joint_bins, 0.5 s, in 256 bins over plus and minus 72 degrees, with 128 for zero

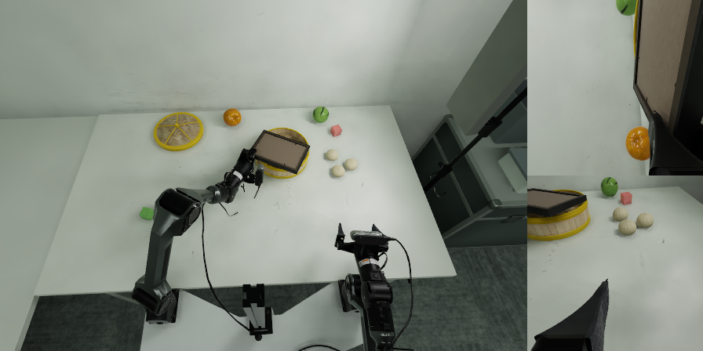R joints -5 2 2 0 23 -1, 171 -317 123, 92 -9 -37, -10 -100 1, 100. L joints -31 127 -69 -6 -46 94, 506 4 92, 87 -45 -17, -15 8 -99, 16. Camera -133 -7 957, 53 -2 -85, -5 -100 0

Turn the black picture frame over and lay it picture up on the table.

128 128 128 128 128 128 255 128 119 129 128 129 128 0
